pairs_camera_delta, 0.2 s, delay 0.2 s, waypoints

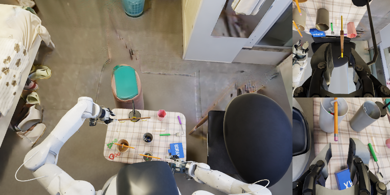R 132 411 1246, -82 -14 56, 20 -98 4, 28. L -205 130 1192, 49 31 81, -9 -91 40, 30. Camera 1433, 2 -42 -91

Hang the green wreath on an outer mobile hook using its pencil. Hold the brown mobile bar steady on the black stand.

R: position x=-5 y=+6 z=-3 rotation rx=-0.6 ry=+0.4 rz=-1.2 grip=-1 | L: position x=-2 y=+3 z=+4 rotation rx=-1.4 ry=+0.0 rz=+0.5 grip=-1
